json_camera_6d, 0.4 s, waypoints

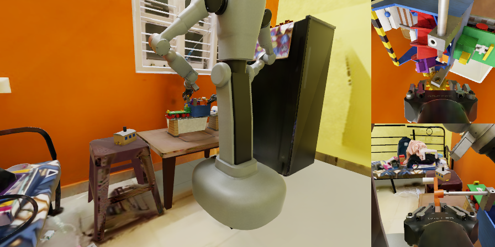R 160 -152 1289, -78 52 -34, -50 -21 84, 12. L 14 -214 1497, -7 43 90, -77 56 -32, 54. Camera 450, 1 -97 -25
{"right": {"position": [0.160, -0.152, 1.289], "rotation": [-0.370, -0.826, -0.426, -0.503, -0.208, 0.839], "gripper": 0.012}, "left": {"position": [0.014, -0.214, 1.497], "rotation": [0.639, 0.713, -0.289, -0.766, 0.556, -0.323], "gripper": 0.054}}

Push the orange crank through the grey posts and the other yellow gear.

{"right": {"position": [0.135, -0.162, 1.331], "rotation": [-0.370, -0.823, -0.431, -0.502, -0.214, 0.838], "gripper": 0.000}, "left": {"position": [0.014, -0.214, 1.497], "rotation": [0.640, 0.713, -0.288, -0.766, 0.557, -0.322], "gripper": 0.013}}
